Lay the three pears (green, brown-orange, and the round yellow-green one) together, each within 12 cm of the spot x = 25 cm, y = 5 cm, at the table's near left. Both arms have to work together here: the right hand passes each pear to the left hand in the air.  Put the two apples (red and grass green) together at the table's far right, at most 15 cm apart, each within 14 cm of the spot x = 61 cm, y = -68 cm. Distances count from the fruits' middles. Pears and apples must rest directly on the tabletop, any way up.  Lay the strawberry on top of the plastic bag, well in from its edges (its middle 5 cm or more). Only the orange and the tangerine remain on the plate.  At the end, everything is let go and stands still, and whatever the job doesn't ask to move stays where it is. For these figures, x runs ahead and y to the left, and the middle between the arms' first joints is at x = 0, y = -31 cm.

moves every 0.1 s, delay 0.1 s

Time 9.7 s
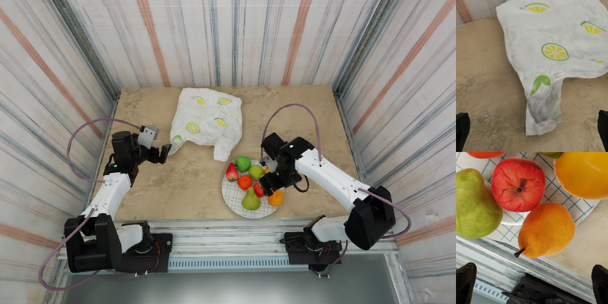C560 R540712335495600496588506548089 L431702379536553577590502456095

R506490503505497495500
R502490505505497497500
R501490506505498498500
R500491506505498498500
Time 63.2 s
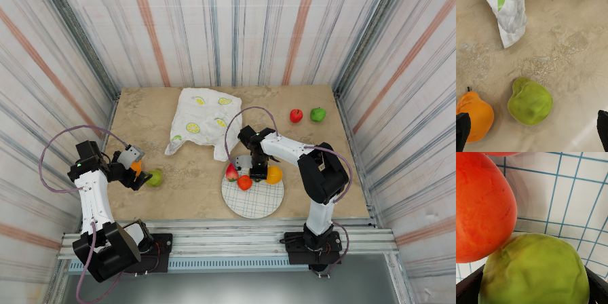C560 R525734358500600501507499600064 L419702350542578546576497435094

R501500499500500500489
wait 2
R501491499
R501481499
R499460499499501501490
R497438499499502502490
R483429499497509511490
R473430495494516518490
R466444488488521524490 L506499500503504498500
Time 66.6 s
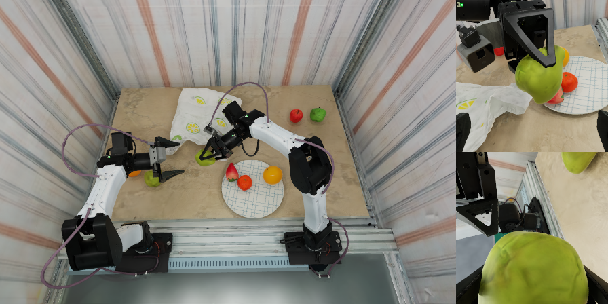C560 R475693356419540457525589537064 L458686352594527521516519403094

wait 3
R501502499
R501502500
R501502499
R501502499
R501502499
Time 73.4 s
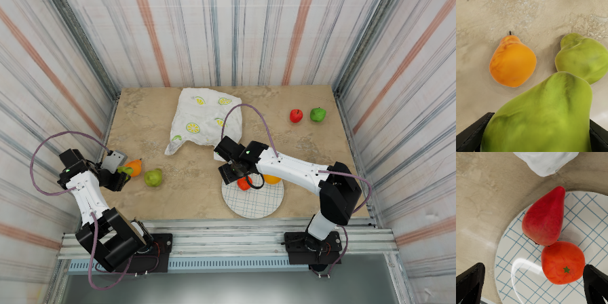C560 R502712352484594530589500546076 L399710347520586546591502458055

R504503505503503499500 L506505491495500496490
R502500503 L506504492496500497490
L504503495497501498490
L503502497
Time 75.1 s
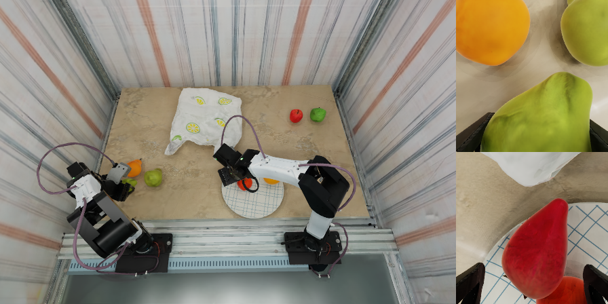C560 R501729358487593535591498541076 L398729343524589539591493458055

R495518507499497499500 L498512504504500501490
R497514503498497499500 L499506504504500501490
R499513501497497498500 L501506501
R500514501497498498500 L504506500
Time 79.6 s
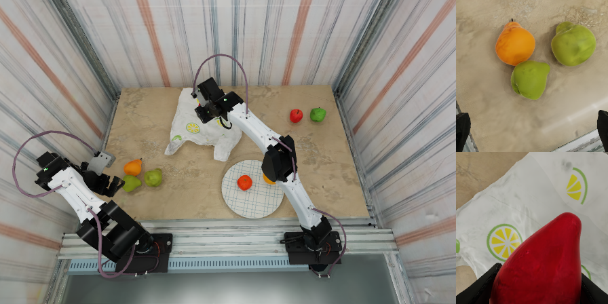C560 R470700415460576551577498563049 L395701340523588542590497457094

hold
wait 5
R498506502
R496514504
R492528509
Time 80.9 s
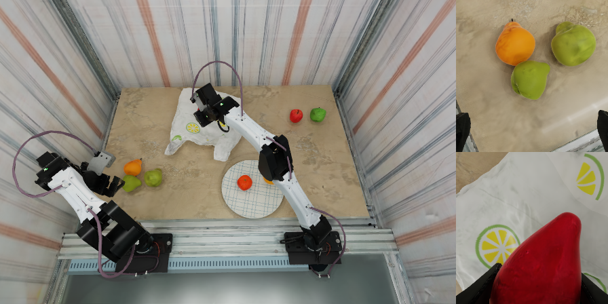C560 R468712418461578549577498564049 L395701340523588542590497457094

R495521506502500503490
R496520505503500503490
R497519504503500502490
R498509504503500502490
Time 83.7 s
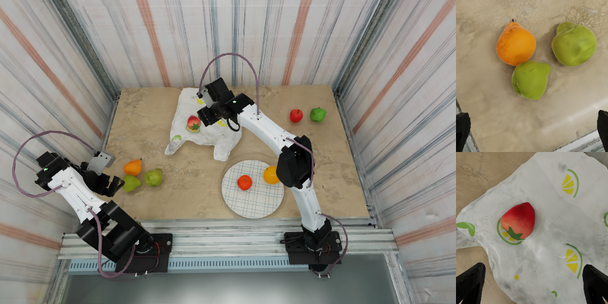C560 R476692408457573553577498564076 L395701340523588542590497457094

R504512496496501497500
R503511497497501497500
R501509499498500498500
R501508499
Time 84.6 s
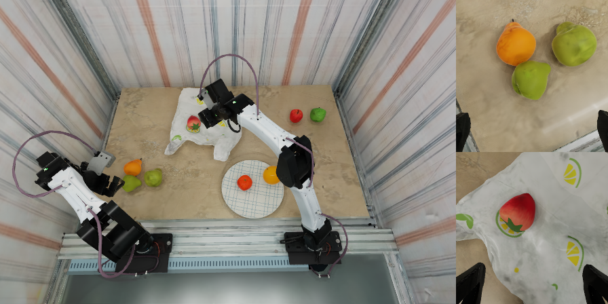C560 R477694407459576551577498564076 L395701340523588542590497457094

R499504501
R499504501
R499504501
R499504501
R499504501
R499503501
R499503501
R499503501
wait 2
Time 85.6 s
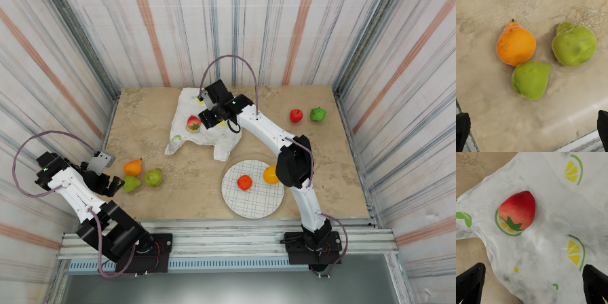C560 R477695407459576550577498564076 L395701340523588542590497457094

R500497500
R500497500
R500498500
R500498500
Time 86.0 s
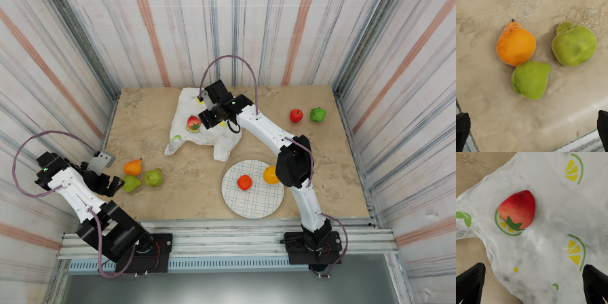C560 R477696407459576550577498564076 L395701340523588542590497457094

R500498500
R500498500
R500498500
R500498500
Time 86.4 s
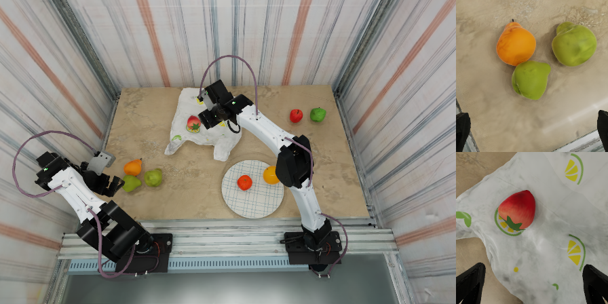C560 R477696407459576550577498564076 L395701340523588542590497457094

R500498500
R500498500
R500498500
R500498500
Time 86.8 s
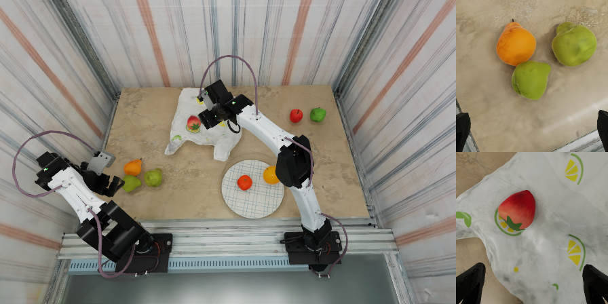C560 R477696407459576550577498564076 L395701340523588542590497457094

R500498500
R500498500
R500498500
R500498500
done
